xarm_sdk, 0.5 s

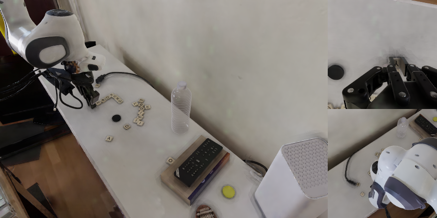R 411 37 18, 0 0 -100, -1 100 0, 18. Camera 177 -588 575, 51 50 -70, 69 -73 -3
arm.set_servo_cartesian([410.9, 36.5, 17.8, 179.9, -0.3, -179.4])
arm.set_gripper_position(169)

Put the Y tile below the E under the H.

arm.set_servo_cartesian([413.3, 36.4, 13.5, 179.9, -0.2, -179.6])
arm.set_gripper_position(3)
